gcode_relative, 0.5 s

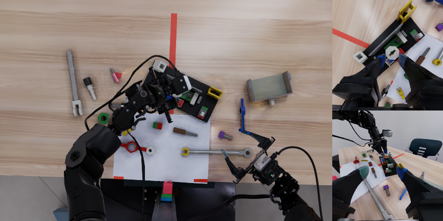R 220 -168 130, 63 77 -3, 77 -63 -1, 69. L 355 2 72, 19 -46 -87, -92 -39 1, 31. Camera 222 20 1209, 7 0 -100, 4 -100 0

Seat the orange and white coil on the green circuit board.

T1 G91 G1 X0.0 Y0.0 Z0.0 A0.0 B0.0 C0.0 S69.9
T2 G91 G1 X4.3 Y-8.8 Z-14.1 A-0.2 B0.0 C-0.9 S0.0
